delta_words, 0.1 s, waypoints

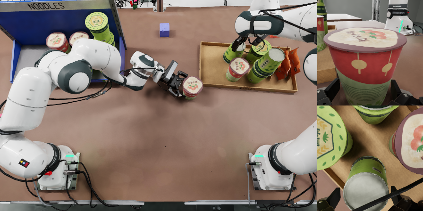R 433 921 692, 1 100 0, -71 1 -70, 90. L 157 1003 458, 85 30 -44, -45 -2 -89, 90. Camera 1034, -1 94 35, 100 1 0

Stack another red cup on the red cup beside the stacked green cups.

R down 11 ccw 1 L right 11 down 7 near 7 cw 1 open 1
